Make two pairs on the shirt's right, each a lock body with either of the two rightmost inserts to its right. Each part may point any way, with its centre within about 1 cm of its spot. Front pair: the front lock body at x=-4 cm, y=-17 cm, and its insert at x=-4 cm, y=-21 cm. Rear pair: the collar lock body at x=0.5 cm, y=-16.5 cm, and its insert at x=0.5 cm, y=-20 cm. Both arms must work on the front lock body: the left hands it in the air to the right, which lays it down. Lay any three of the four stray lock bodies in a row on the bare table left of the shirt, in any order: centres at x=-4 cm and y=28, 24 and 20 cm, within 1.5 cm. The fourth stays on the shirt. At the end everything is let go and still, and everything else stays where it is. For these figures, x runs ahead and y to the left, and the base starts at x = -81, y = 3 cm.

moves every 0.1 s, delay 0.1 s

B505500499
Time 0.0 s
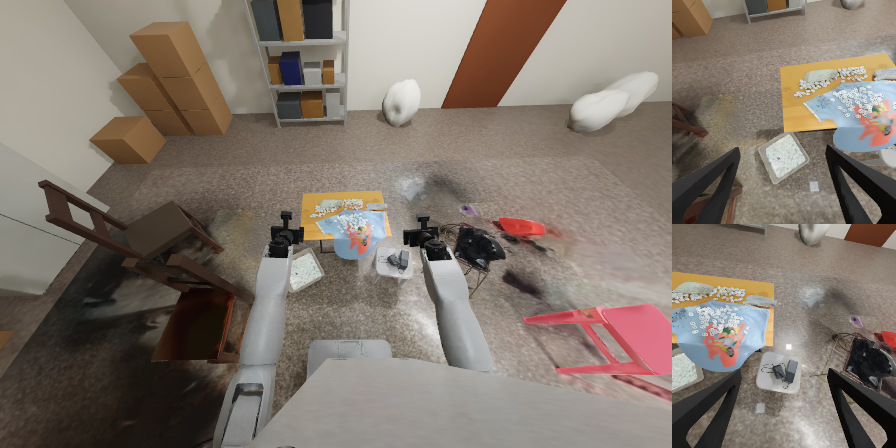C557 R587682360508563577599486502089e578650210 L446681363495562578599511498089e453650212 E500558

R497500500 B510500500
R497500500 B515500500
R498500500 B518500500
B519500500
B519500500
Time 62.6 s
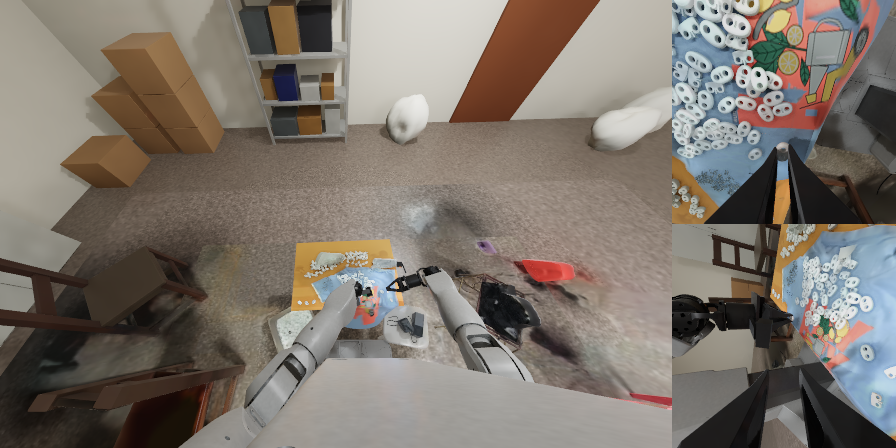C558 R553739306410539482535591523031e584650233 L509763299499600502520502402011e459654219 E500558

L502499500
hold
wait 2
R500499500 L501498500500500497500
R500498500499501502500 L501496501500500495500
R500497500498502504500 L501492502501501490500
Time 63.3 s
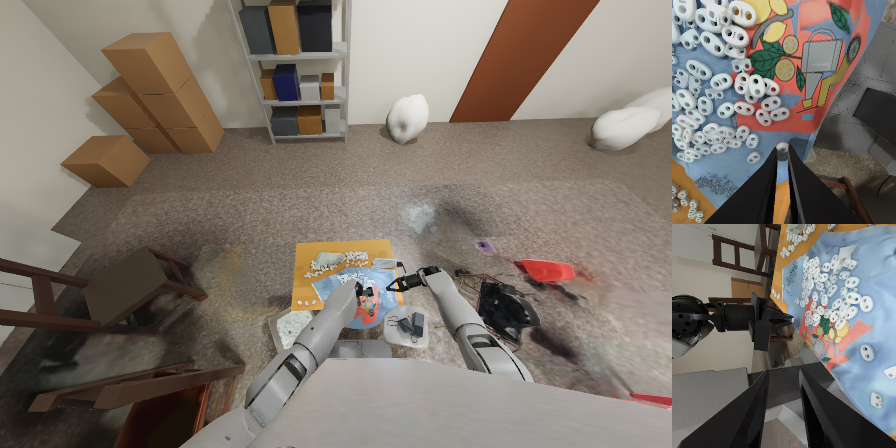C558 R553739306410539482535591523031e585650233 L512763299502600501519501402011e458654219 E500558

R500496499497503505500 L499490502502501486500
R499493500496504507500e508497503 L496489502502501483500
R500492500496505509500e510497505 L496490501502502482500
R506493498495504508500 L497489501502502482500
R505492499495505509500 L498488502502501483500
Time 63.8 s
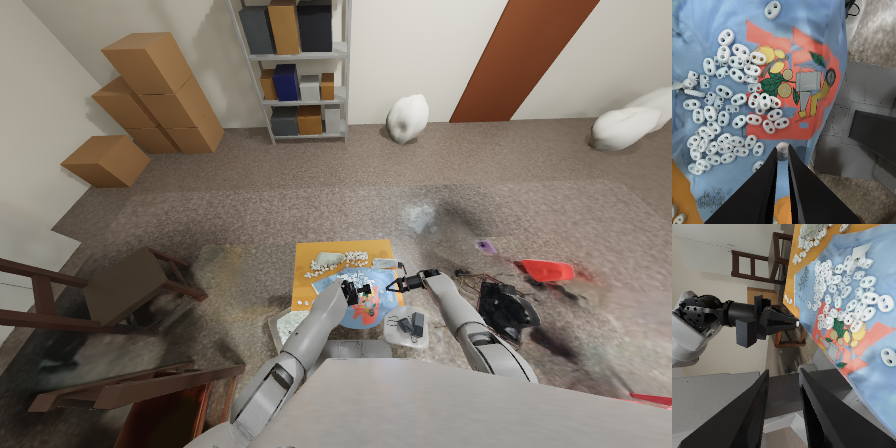C558 R552736305405527485525596515031e586650234 L514757300531595503516498401011e452655213 E500558

R502492500495505510505 L499487502502501483500
R500492501495505510505 L500487502502502482500
R500491501496505510500e505497507 L499487503502502482500
R497491501496505510500e511496505 L498488503502501482500
R495494498496503507500 L498488503502501482500
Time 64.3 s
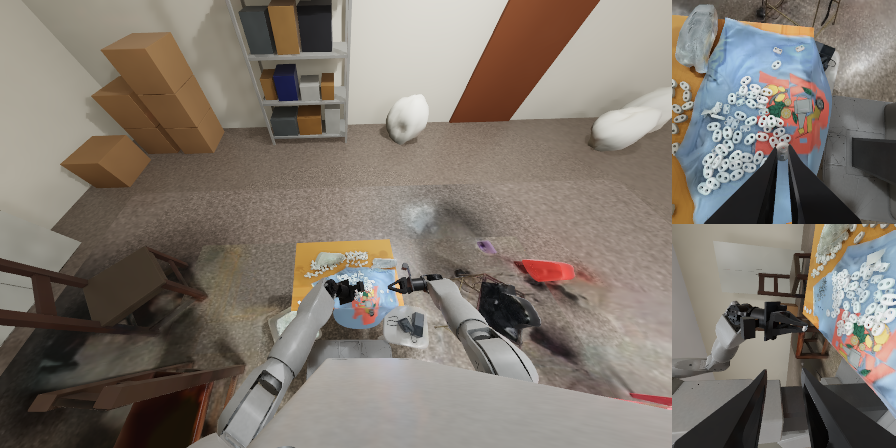C558 R552731306401508494508600505036e587649237 L516748303561579506512498401011e447655210 E500558

R497495500496503506500 L499489501501502482500
R486495500497503505500 L498490500501502483500
R478498498498501502500 L499489502502501483500
R469497499 L499488504502501482500
R462498496 L500488505501501483500
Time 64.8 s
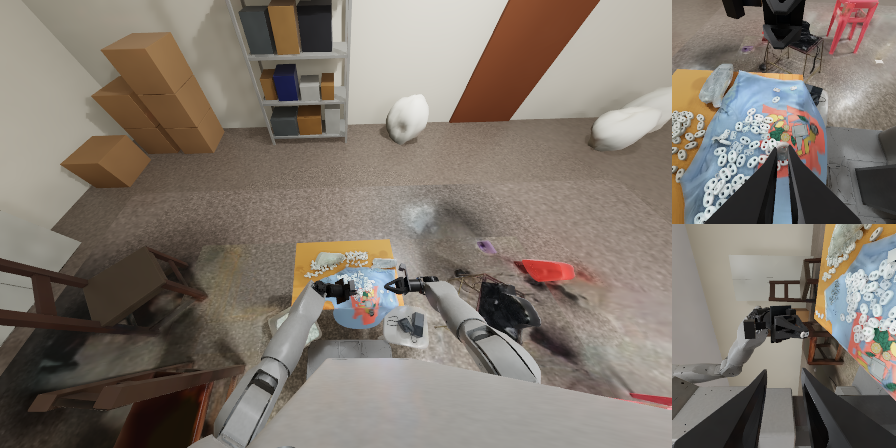C558 R547729307400501498501600501036e589648237 L517742302584554506508498400011e446654211 E500558

R472499495 L500493505501500490500
R476498497e499501497 L502492505502501490500
R479498499e502500498 L502490504502501487500
R487499498 L500493505501500489500
R489498501 L499492506501500489500
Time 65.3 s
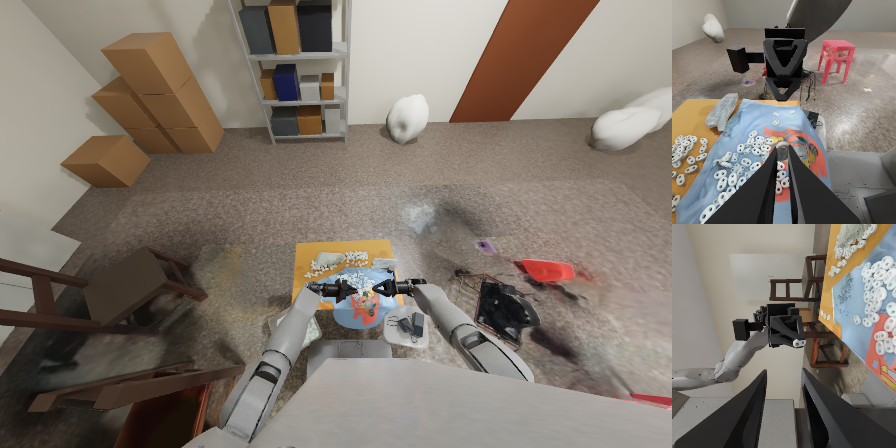C558 R534730304400500498500600499036e585650233 L517737303595532505505499400011e448654216 E500558

R486498500 L501491504501501488500
R485497501 L501492505501501490500
R488496501e502499502 L500495505501500494500
R491497500e505498502 L500494505501500494500
R495499498 L500493503501501491500
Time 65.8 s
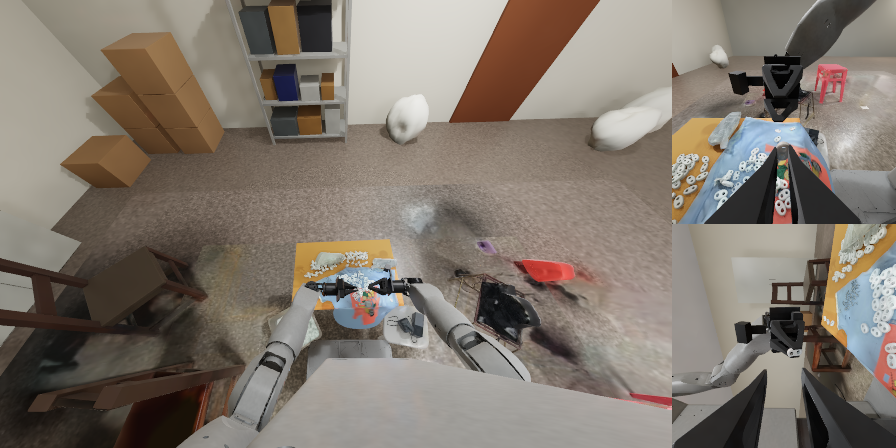C558 R529729305400499499499600499036e584650233 L518733304599516504504500400011e452654221 E500558

R497499501 L500493503500501490500
R496498501 L501495505500500493500
R495497501 L501495506501499495500
R494497501e505498503 L500495504501500494500
R496497500e505498503 L499497502500500496500
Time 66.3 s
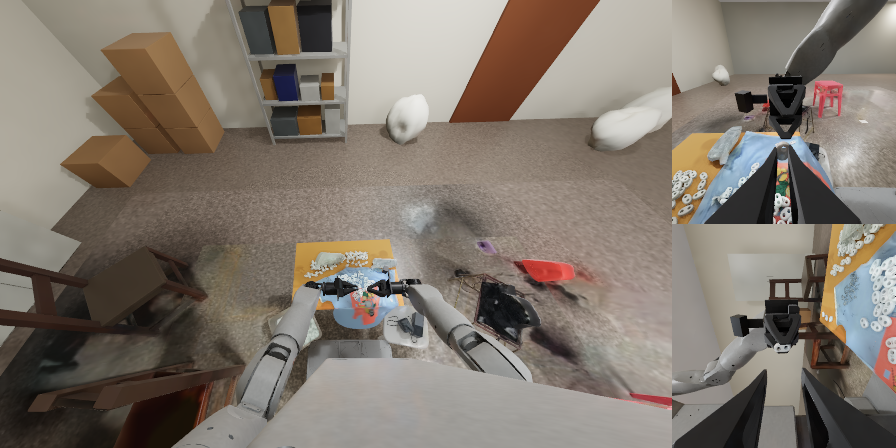C558 R528730305400500499500600499036e585650232 L518730305600502502502501400011e455653227 E500558

R499498499 L500500503
R501498503 L499500503
L499500502
R498498500 L499499503
R498498500 L499500502
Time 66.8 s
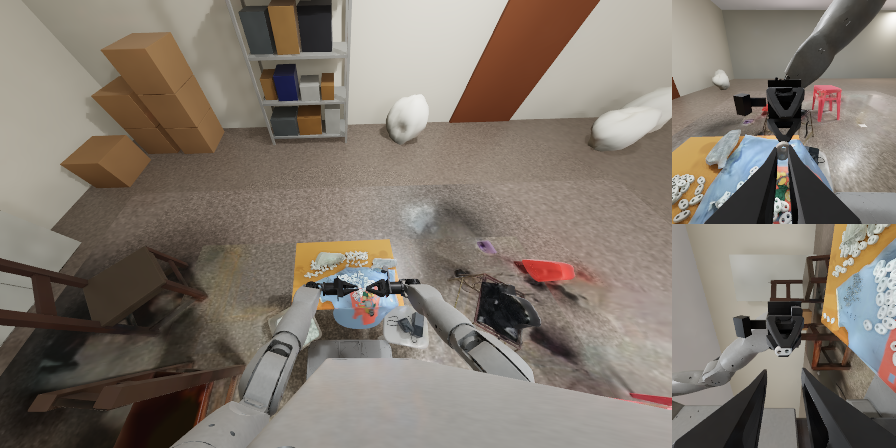C558 R527730304400500498500600499036e586650233 L518730305600499502502500400011e456653228 E500558

hold
hold
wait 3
R492500502
R486500503
R485500502
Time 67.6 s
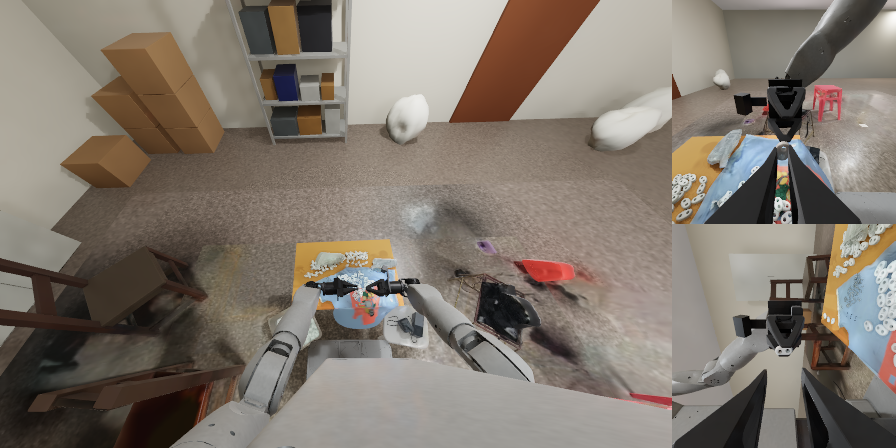C558 R526730305400500498500600500036e586650233 L518730305600499502502501400011e456653229 E500558

R486499502
R490499502
R491499502e502498505
R492499502e503498505
R495498502
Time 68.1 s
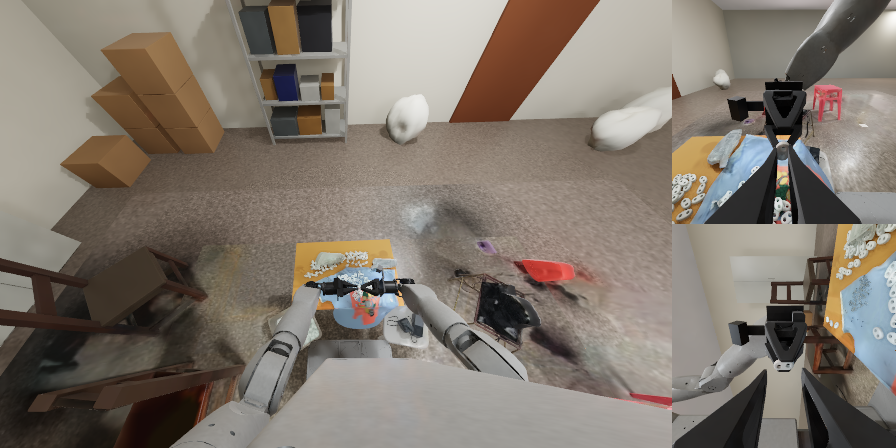C558 R519730305400499498499600499036e584650233 L518730305600499502502501400011e456653229 E500558

R498499503
R496499502
R496499502
R496499501
R497499501
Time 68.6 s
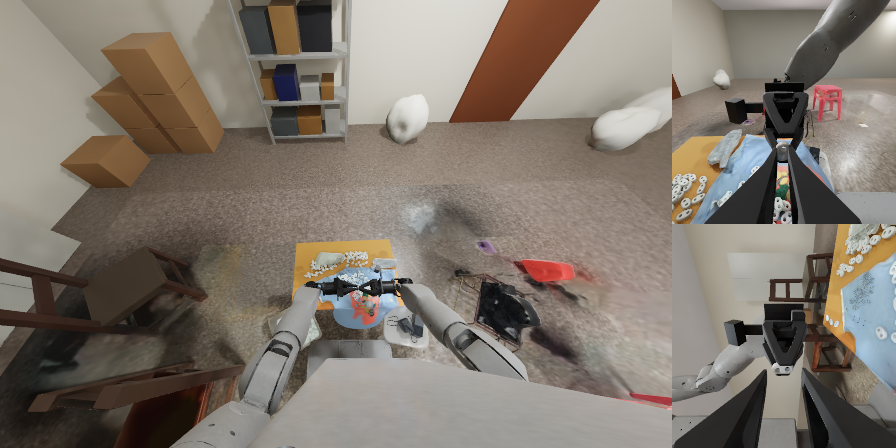C558 R518730305400500497500600500036e584650234 L518730305600499502502501400011e456653229 E500558

R498499501e502498503
R499499501500500501495
R500499501501499500495
R501500502500500500492
R500500499500500500492
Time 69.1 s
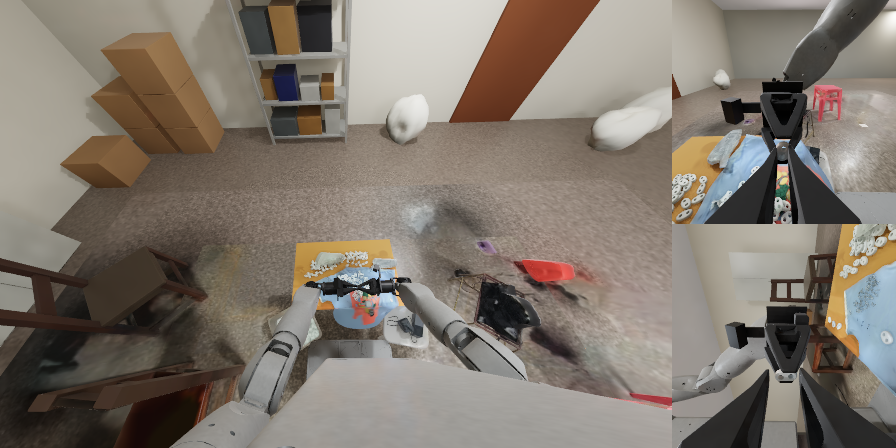C558 R517729306400499497499600500030e584650234 L518730305600499502502501400011e456653229 E500558

R500500499500500500492
R501499500500500501492
R501499500499501501492
R500498501500500501492
R500498500500500501495
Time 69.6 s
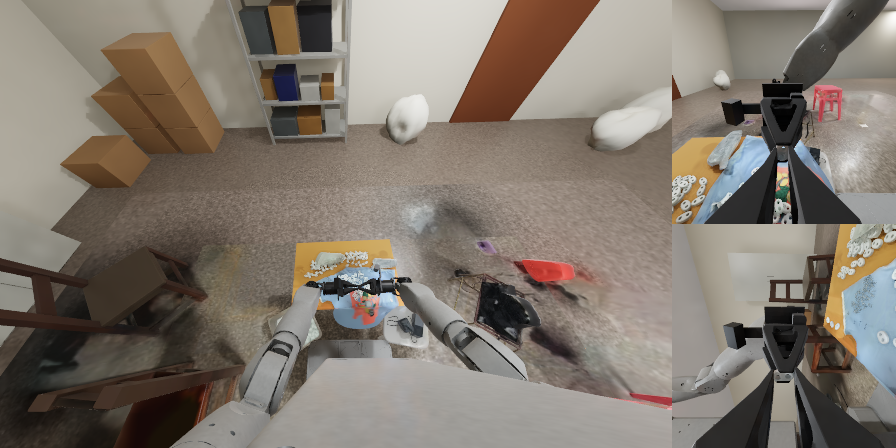C558 R517729306400500498500600500021e584650235 L519729306600499502502501400011e456653229 E500558

R499498500500500501495
R499499500500500500506
hold
hold
hold
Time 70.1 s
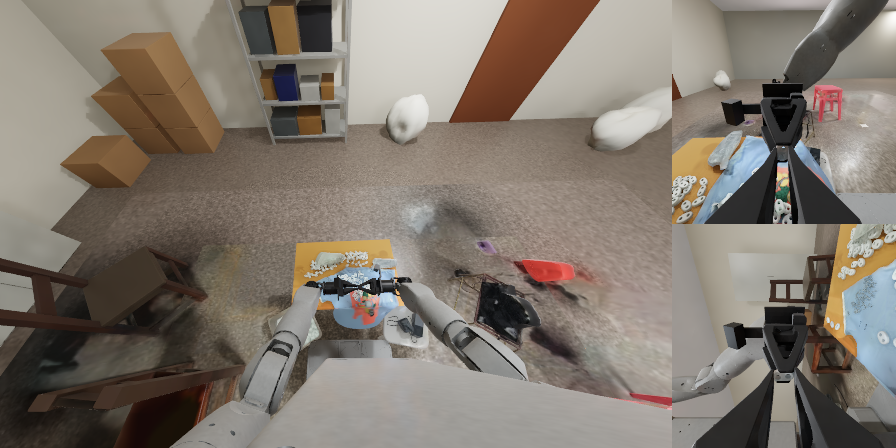C558 R517729306400500498500600501021e584650235 L519729306600499502502501400011e456653229 E500558

L500500500500500501516
L500500500500500500516
L500500500500500500512
hold
hold
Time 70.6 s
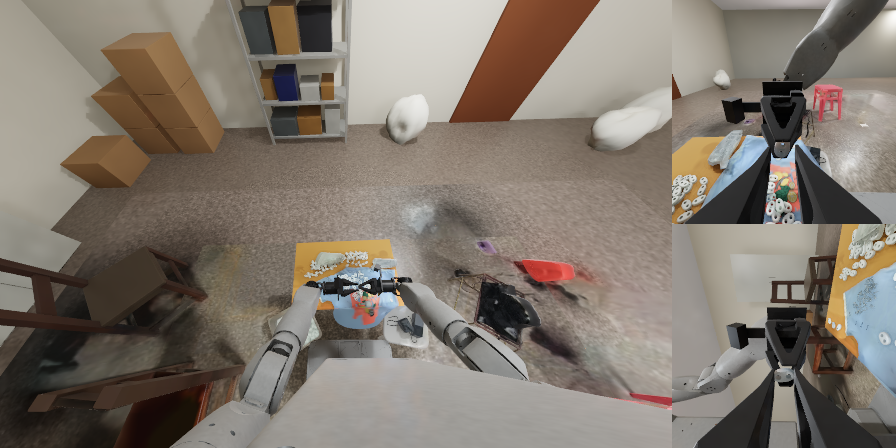C558 R518729306400499498499600500020e584650235 L519730306600500502502501400025e456653229 E500558

hold
hold
R505501500 L495499500
R509501500 L490499500
R515504499500500496500 L478501500
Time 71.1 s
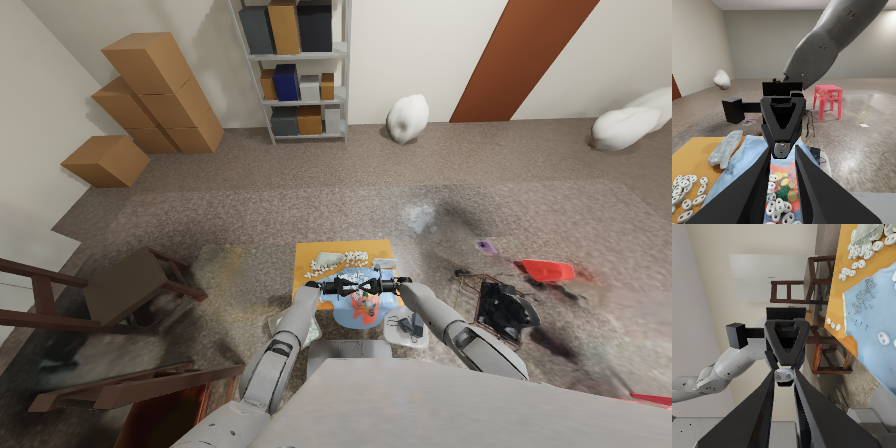C558 R518729306400499498499600500020e585650234 L518729306600499502502501400025e455653229 E500558

R521507498500500492500 L469501500
R522512496500500486500 L465501500
R520516493500500482500 L465501499
R518517490499500481500e525497478 L474501498
R516516490499500481500e523496480 L483501498
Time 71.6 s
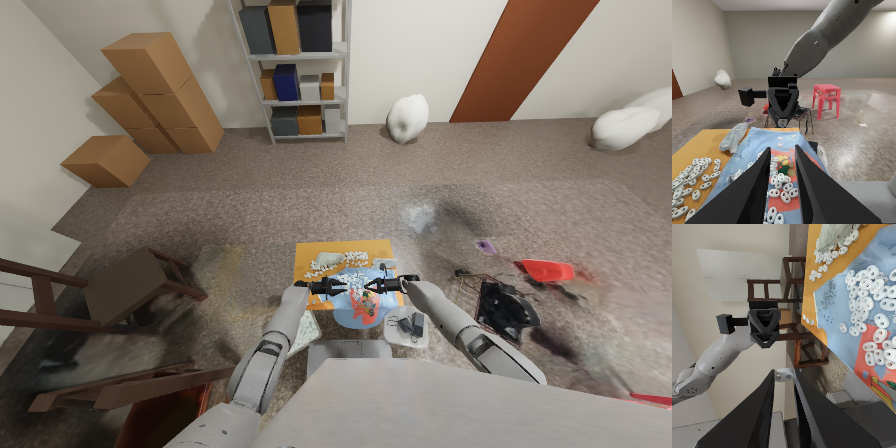C558 R526734307402522498522598501020e592649229 L504729306600500502502501400025e449653229 E500558

R518515493500499481500 L493501498e488499499
R516515493500499481500 Le490499500
R515514493500500481500
R512514492500500481500 L496499502
R512515491500500481500e509498487 L498499502
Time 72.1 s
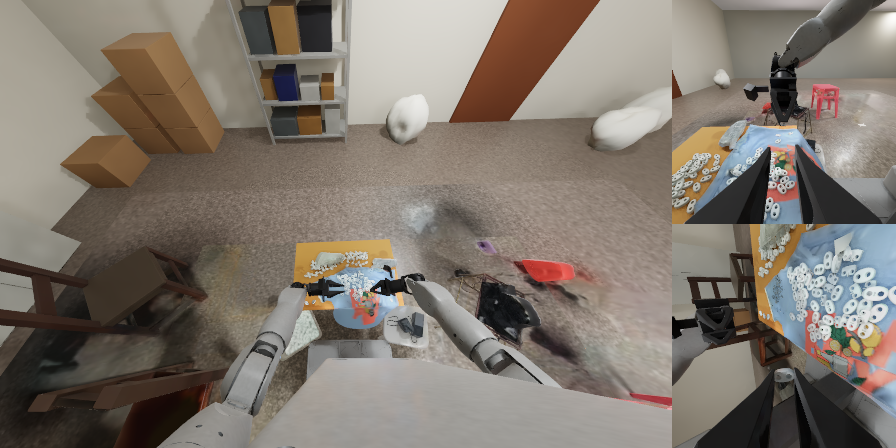C558 R535742305417556498556583502020e599648221 L501730304600500502502500400025e446653228 E500558

R512516491500500482500e509497491
R514514493500499482500
R517514497500500481500
R513514495500500481500
R508514492500499482500e498501496
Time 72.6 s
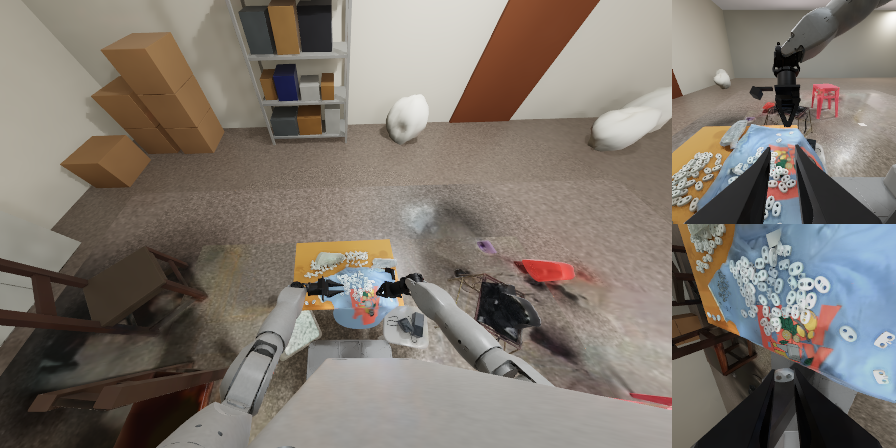C558 R545751303443582499582557501020e600649216 L501730305600500502502501400025e445653228 E500558

R507513492500499482500e498501498 Le493499500
R512514494500500481500 Le492499500
R513514497500500481500 L497501500
R509514496500500482500e490503502 L497500501
R506516495500500484500e494502506
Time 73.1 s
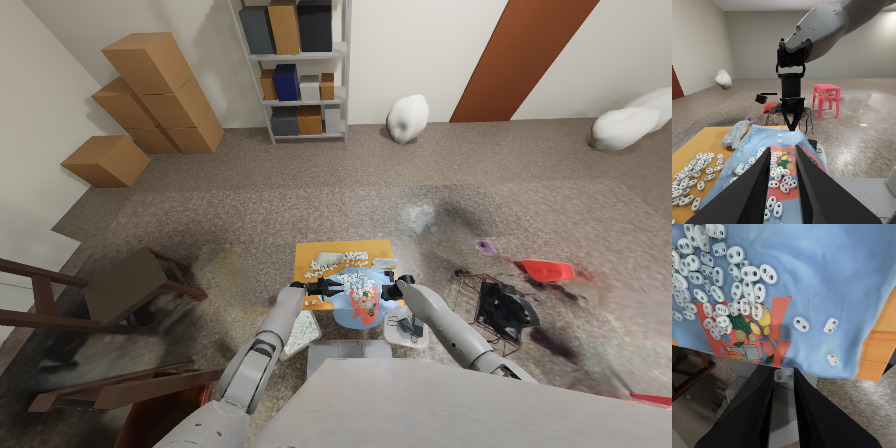C558 R552758301476597498597524502020e596650214 L501729305600499503503501400025e444652229 E500558

R508516496500500486500 L501500498
R510511500500501490500
R506509503500501495500
R502510503e508496516
R504511502500500498500e511495518
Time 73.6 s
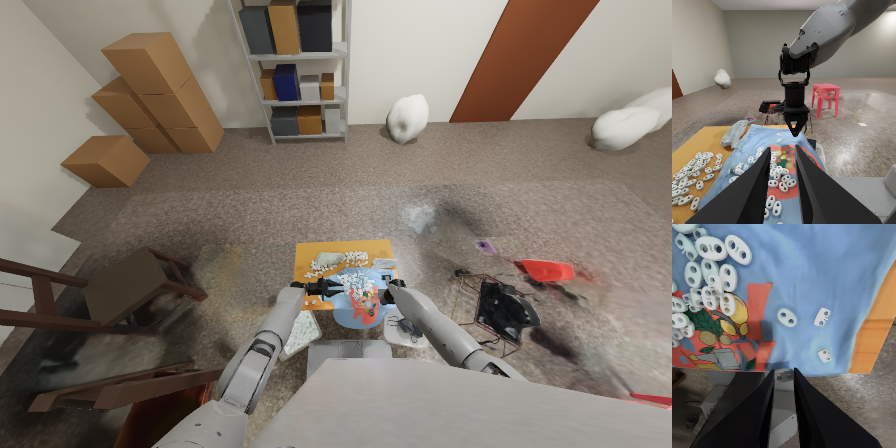C558 R553764297492600497600508502020e593651215 L501730305600500502502501400025e443652229 E500558

R509508505
R513506507501502497500
R507508503
R502509500e506496512
R502508501e509495514
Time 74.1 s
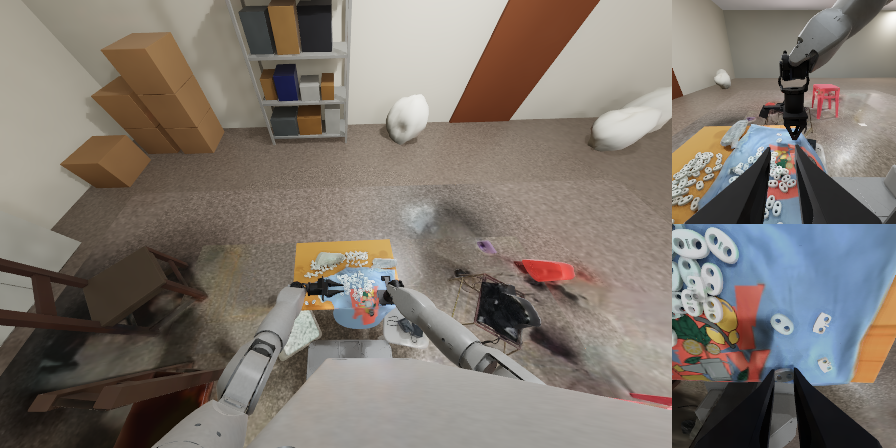C558 R554768297495600498600505502020e595650220 L501730305600500502502501400025e443652229 E500558

R504503505
R509500507
R507500504
R505501501
R503501500
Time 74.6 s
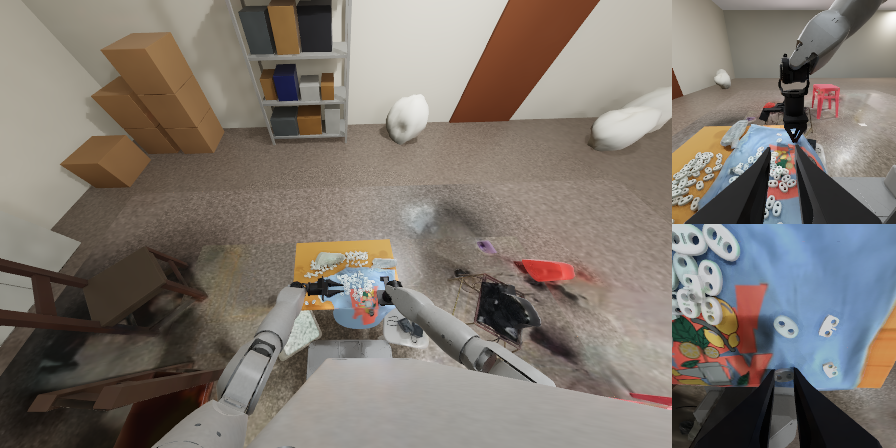C558 R553770297495600497600505503020e596649223 L501730305600500502502501400025e443652229 E500558

R502501500
R502501500
R502501500
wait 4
R501500501
R502500502
R502500502
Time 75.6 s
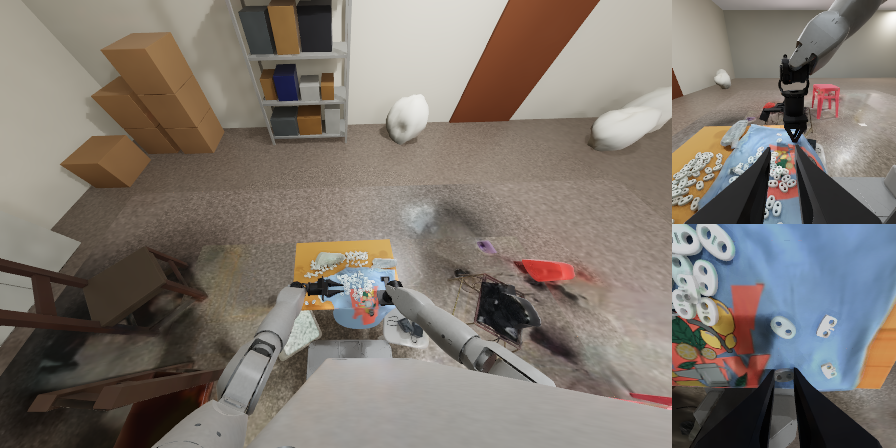C558 R554770298495600497600505502020e597649224 L501730305600500502502501400025e443652229 E500558

R502499502e509496508
R502500501500500500514e509496508
R505499504501499499513
R504499503501500499508
hold
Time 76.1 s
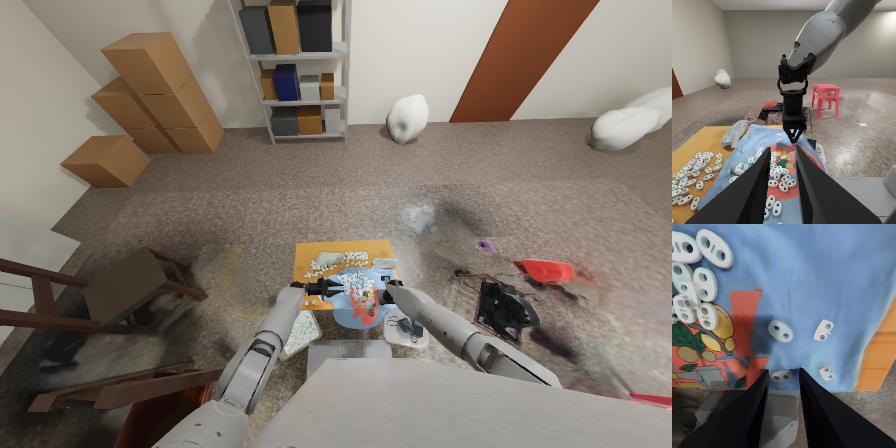C558 R554770298494600498600506502031e599648226 L501730305600500502502501400025e443652229 E500558

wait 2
R500493499
R500486499
R499472500
R498463498e526491492
R498469495e525490496
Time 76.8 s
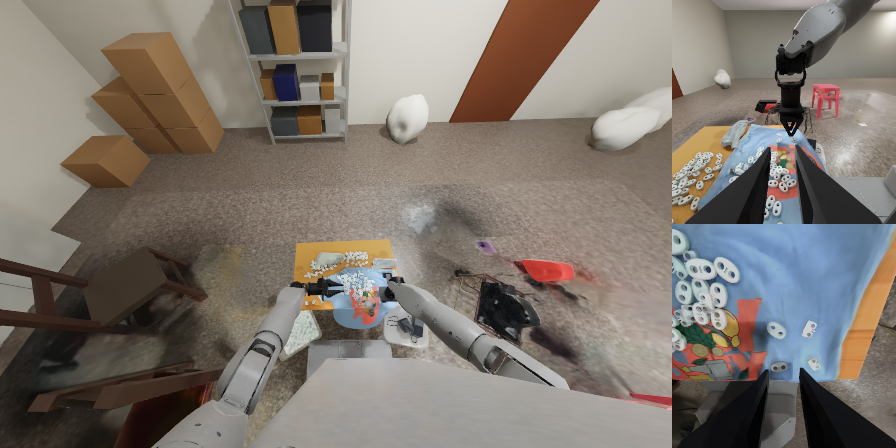C558 R555762300496600499600504501032e602647224 L501730305600500502502501400025e443652229 E500558

R502478498
R502489500
R496495499e504497502
R495499497
R496498500
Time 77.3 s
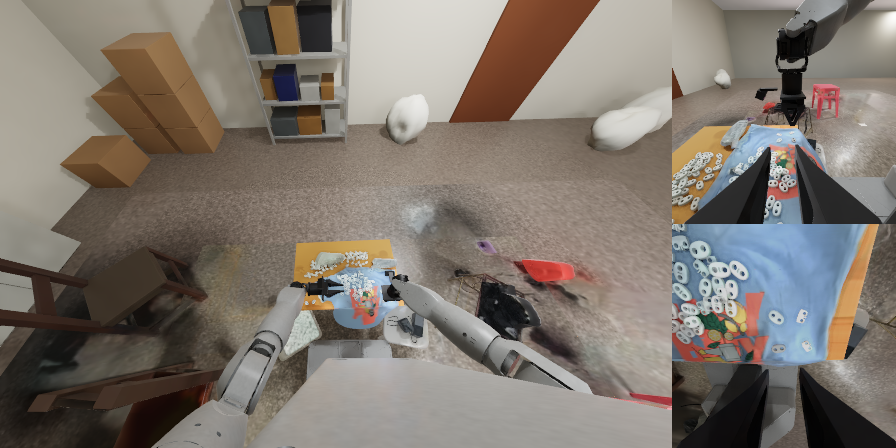C558 R556755299496600498600504501032e609644223 L501730305600500502502501400025e443652229 E500558

R497498501
R497498501
R498498500
R499499501
hold
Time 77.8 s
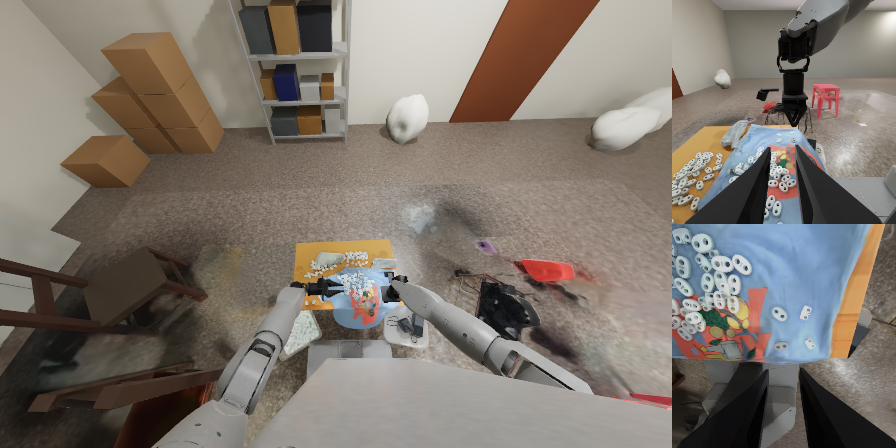C558 R556755299495600498600505502032e609644223 L501730305600500502502501400025e443652229 E500558

hold
hold
hold
hold
hold
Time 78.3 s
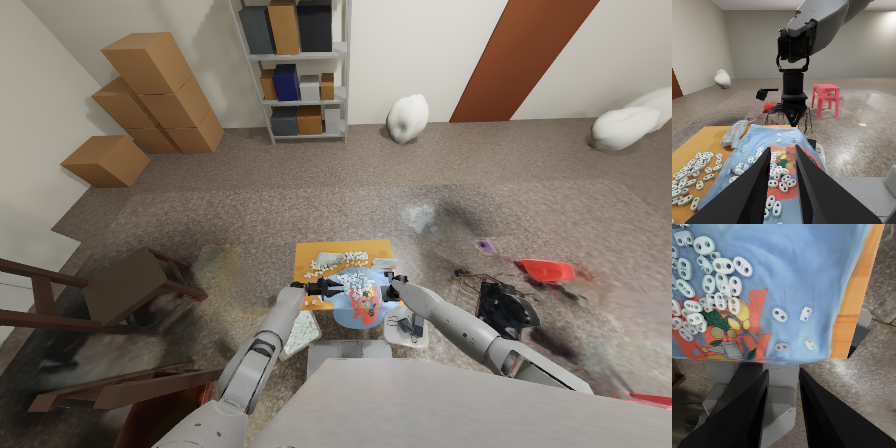C558 R556755299495600498600505502032e609644223 L501730305600500502502501400025e443652229 E500558

hold
hold
hold
hold
hold
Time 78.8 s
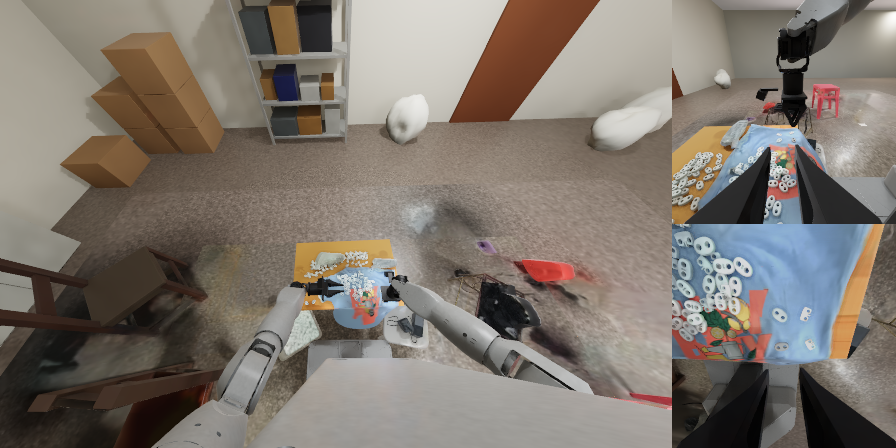C558 R556755299495600498600505502032e609644223 L501730305600500502502501400025e443652229 E500558

hold
hold
hold
hold
hold
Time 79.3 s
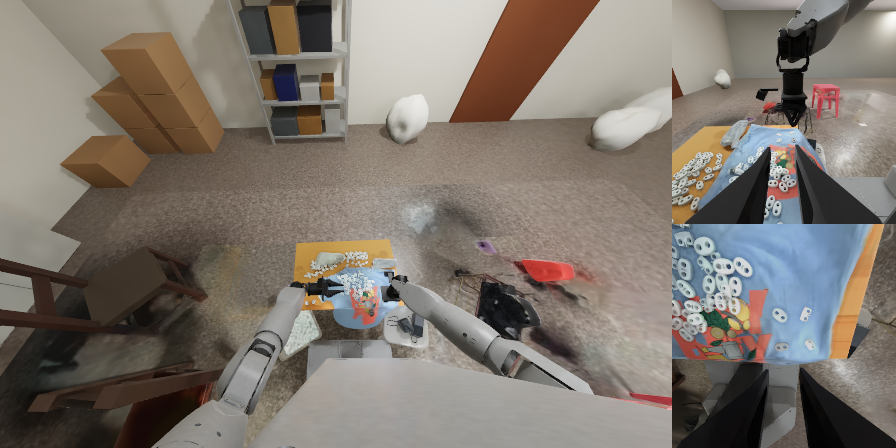C558 R556755299495600498600505502032e609644223 L501730305600500502502501400025e443652229 E500558

done
